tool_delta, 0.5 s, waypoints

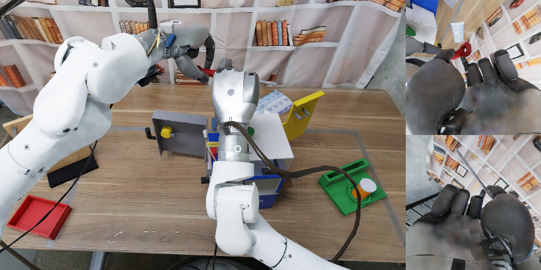R 59 374 474, 24 38 90, -22 92 -33, 5, tips -47 -149 232, -46 -162 231, -21 -135 138, -1 -137 134, 13 -143 127. L 9 363 471, 27 94 22, 7 -25 97, 13, tips -59 154 214, -60 178 215, -33 154 123, -15 157 118, 1 164 112. Camera 789, 0 78 63, 100 0 0

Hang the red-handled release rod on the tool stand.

R499501501499500499495t499501500 L500500501500500499529t493487505i494513504
